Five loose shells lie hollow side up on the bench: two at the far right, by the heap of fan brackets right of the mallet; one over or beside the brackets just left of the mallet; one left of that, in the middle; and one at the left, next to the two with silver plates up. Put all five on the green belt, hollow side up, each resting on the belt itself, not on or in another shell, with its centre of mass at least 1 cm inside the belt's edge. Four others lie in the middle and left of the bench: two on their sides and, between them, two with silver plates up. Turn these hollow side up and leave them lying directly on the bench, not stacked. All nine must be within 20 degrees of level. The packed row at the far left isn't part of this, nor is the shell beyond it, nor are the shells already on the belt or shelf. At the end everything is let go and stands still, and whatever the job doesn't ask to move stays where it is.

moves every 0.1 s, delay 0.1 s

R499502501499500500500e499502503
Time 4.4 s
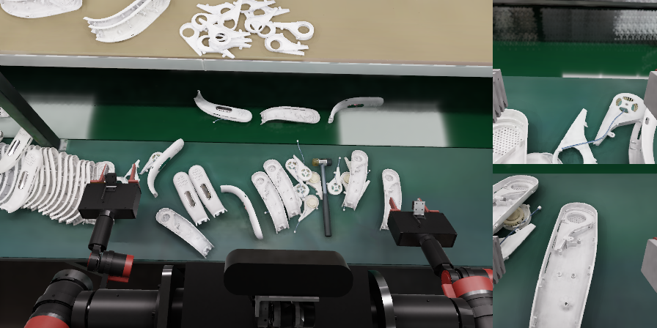C568 R616772333502561579600500497070e626754210 L414769358501535593600498500071e412760219

R496509502496501500500e498508512
R495513504493503501500e496515523
R495515506492504501500e494519533
R495515507491505501500e494519538
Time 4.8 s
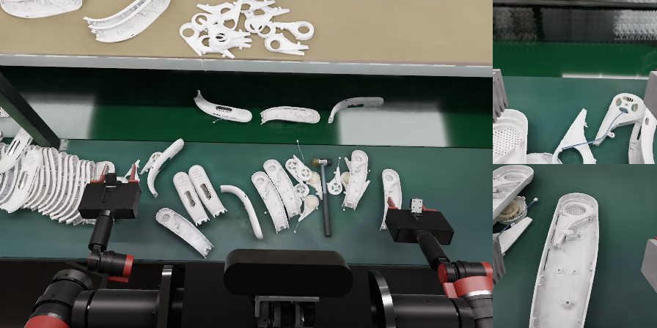C568 R616775335504566575600501493070e626758217 L414769358501535594600498500071e412760219

R496512507491506500500e494518542
R497508506492506500500e494514540
R498505505494505500500e495510533
R498503503496503499500e497506521
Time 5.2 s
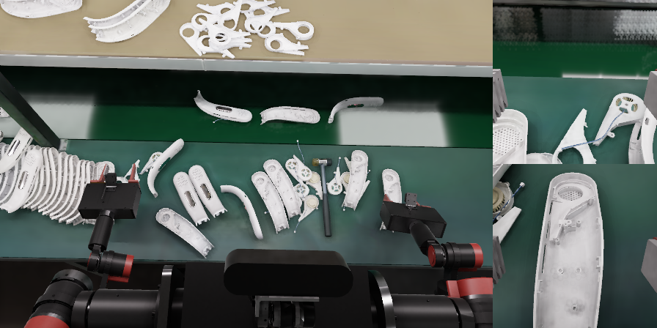C568 R615779337510574567599501485070e624764232 L414769358501535594600498500071e412760219

R498502501e498502509
R498501500
R498501499
R498502499
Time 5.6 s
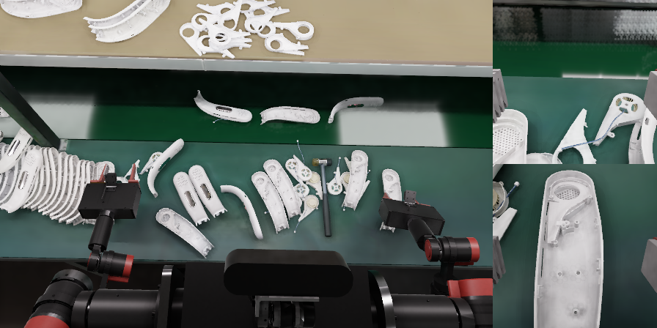C568 R615780338512576564598500481070e624766237 L414769358501535594600498500071e412760219

R498502499
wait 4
R500506500
R499512499
R499515498
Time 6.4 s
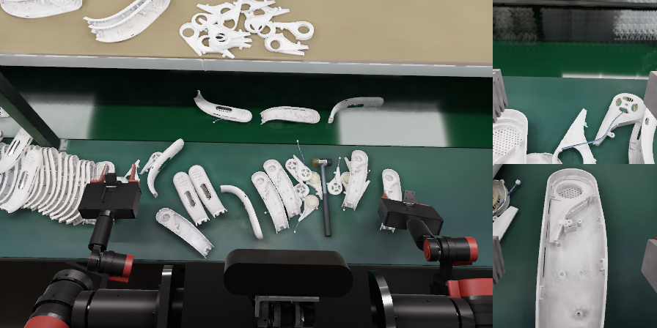C568 R615781338512576564598500482070e623765236 L414769358501535594600498500071e412760219

R499512499
R500511499
R500513500
R500515500
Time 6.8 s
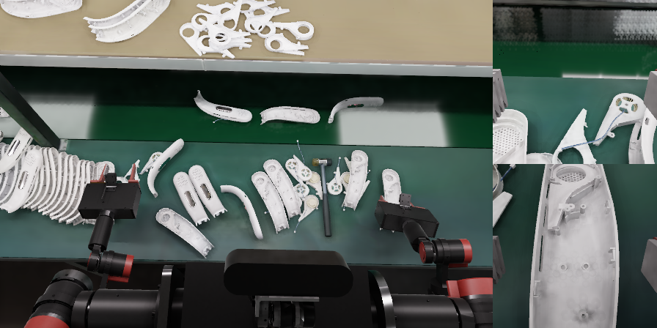C568 R614787338512576564598500482070e623764231 L414769358501535594600498500071e412760219

R500513499
R500507499500501500460
R500502500500501500460
R500500500500500500460
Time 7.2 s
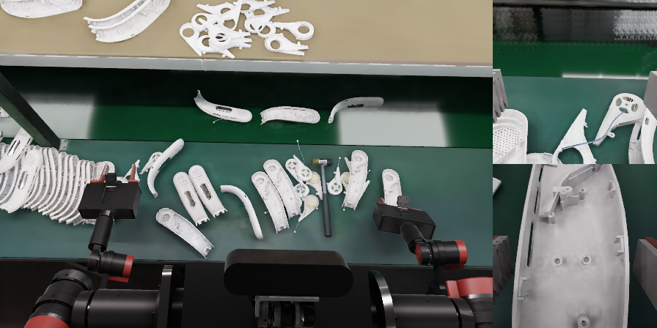C568 R614791338512576564598500481055e623764229 L414769358501535594600498500071e412760219

R500500500500500500460
R500500500500500500460
R500500500500500500460
R500500500500500500460
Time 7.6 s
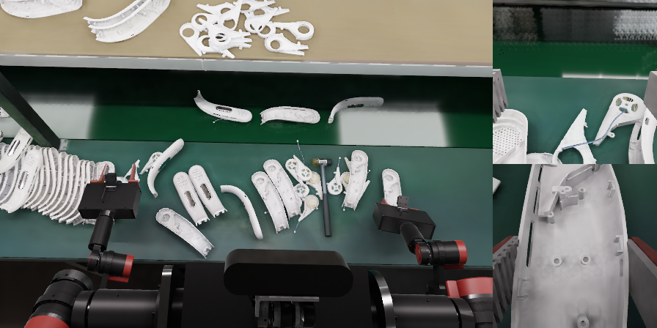C568 R614791338513576564598500481048e623764230 L414769358501535594600498500071e412760219

R500476500
R500452500
R500466502
R500491502
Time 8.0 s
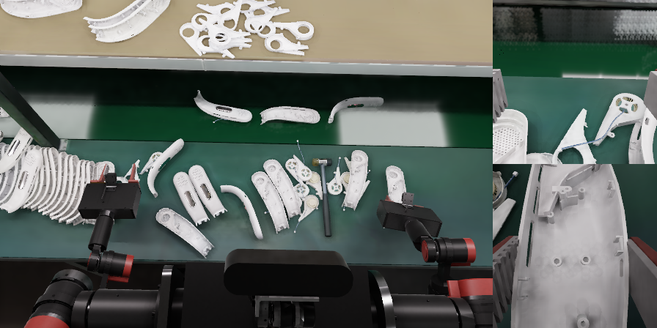C568 R614780337513576563598500480048e623765236 L414769358501535594600498500071e412760219

hold
hold
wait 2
R502500502e501500501
R507502507e502500505
